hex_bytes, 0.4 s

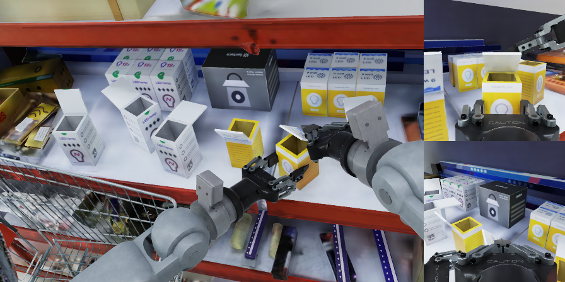R 64 573 594, -37 41 84, 92 0 40, 0. L 46 650 586, 75 18 64, 65 0 -76, 54. Camera 704, -14 69 71, 98 19 0

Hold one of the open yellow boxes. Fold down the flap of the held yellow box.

6C276086A82B7B47EFFE98008008008028027F77C3
